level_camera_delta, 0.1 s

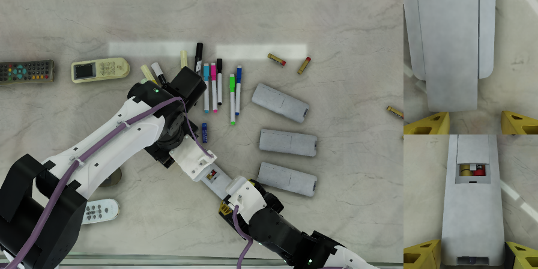R 57 833 34, -53 67 52, 69 -1 72, 44. L -64 833 132, 10 98 -16, -68 -5 -73, 36. Camera 847, -1 98 20, 100 1 0

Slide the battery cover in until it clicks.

R500500500500500500491 L493494486500501494499
